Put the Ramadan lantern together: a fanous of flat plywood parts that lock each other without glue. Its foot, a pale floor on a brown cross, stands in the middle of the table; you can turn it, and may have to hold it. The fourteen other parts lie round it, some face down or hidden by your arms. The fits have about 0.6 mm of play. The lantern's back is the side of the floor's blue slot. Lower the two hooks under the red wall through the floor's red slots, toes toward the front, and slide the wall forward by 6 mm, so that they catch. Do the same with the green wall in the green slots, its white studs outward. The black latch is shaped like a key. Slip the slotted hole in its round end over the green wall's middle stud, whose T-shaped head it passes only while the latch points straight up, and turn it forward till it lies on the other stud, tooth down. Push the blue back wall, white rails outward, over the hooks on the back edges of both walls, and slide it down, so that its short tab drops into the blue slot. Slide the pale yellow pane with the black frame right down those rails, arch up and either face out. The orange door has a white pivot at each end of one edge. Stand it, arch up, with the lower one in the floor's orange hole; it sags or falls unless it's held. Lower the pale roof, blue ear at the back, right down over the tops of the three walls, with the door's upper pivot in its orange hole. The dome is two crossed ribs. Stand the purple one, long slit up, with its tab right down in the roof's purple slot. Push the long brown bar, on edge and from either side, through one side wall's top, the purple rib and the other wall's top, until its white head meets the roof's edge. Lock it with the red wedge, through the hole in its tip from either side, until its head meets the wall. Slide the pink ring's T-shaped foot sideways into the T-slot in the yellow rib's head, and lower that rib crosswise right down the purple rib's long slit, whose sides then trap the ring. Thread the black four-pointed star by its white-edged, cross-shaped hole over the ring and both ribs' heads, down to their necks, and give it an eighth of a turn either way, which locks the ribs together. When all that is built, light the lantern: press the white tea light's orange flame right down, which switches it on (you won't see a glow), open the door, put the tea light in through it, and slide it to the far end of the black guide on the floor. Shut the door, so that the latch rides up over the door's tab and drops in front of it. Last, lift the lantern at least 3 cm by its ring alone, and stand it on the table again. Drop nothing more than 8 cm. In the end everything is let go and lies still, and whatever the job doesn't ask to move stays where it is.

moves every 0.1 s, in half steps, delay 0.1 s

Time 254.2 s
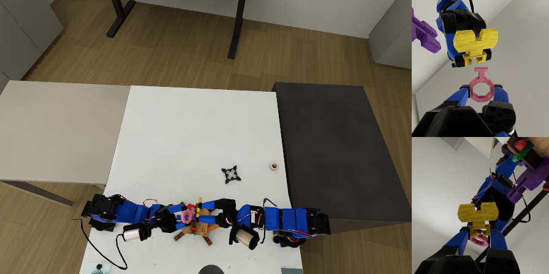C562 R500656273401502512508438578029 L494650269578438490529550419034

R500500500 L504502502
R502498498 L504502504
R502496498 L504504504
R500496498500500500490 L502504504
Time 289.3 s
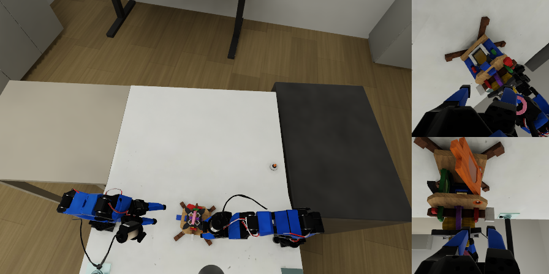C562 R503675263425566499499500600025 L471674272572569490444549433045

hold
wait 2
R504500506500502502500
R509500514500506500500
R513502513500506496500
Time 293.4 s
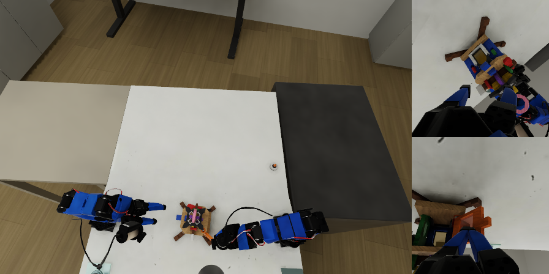C562 R515691254438578491486500599000 L471674272572569490444549433045

R500500492
R502494496
R502488500500500500500
R502474508500504500500
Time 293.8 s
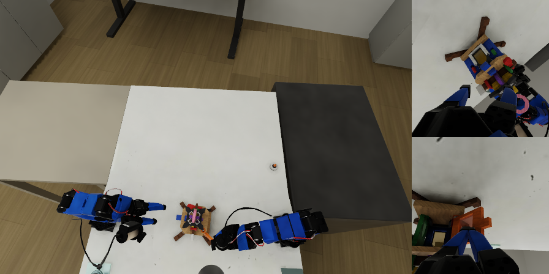C562 R514691254438578491485500599000 L471674272572569490444549433045

R503462518500508500500
R501474552500524494500
R500490580501536486500
R505500602499548482500
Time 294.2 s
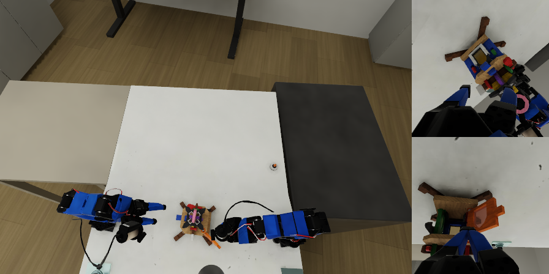C562 R515686262440580498498500600000 L471674272572569490444549433045

R512508614497554480500
R528510617495558480500
R538510614493556482500
R552510607491556482500
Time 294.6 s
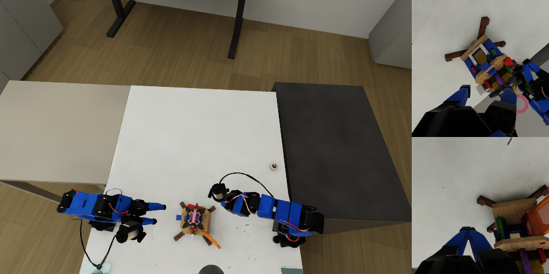C562 R520688290458588520543501590000 L471674272572569490444549433045

R561512601487556483500
R573510592487556485500
R583510586485556487500
R592510575483556489500
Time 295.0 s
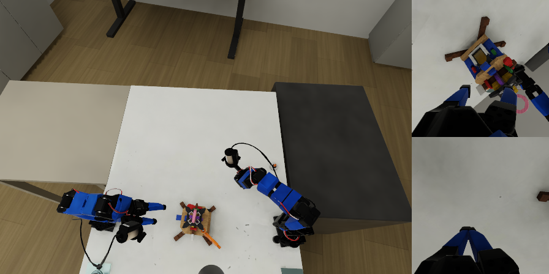C562 R533690308476594525574501567000 L471674272572569490444549433045

R600510565483556489500
R605510553481556491500
R610512542482556493500
R602510529484550497500
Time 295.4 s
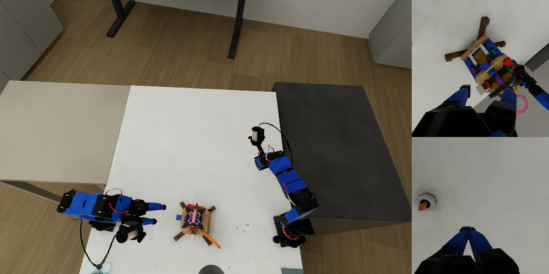C562 R558693323494598517597501524000 L471674272572569490444549433045

R591508517484544497500
R554504507490526499500
R524502501496512500500
R508500500
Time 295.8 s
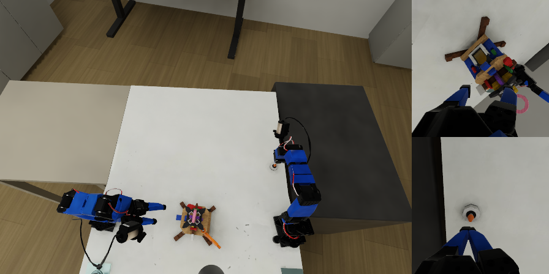C562 R571694326498599511600502503000 L471674272572569490444549433045

hold
hold
hold
R500504498
